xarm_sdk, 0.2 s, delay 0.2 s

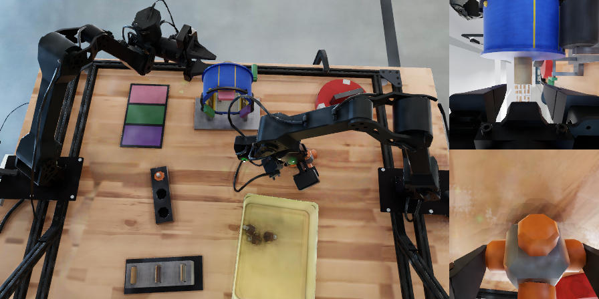R 78 -197 31, 18 -45 -87, 92 38 -1, 76. L 307 54 123, -32 -95 0, -1 0 -100, 49. Camera -232 -10 863, 37 3 -93, 4 -100 -1
right.set_servo_cartesian([78.3, -197.0, 30.8, -179.4, 29.0, 112.8])
right.set_gripper_position(808)
left.set_servo_cartesian([306.8, 54.4, 123.2, -90.0, -0.3, 161.1])
left.set_gripper_position(526)

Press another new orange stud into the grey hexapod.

right.set_servo_cartesian([78.3, -197.2, 26.9, -179.3, 29.0, 112.9])
right.set_gripper_position(424)
left.set_servo_cartesian([306.6, 54.5, 123.0, -90.0, -0.3, 161.1])
left.set_gripper_position(536)
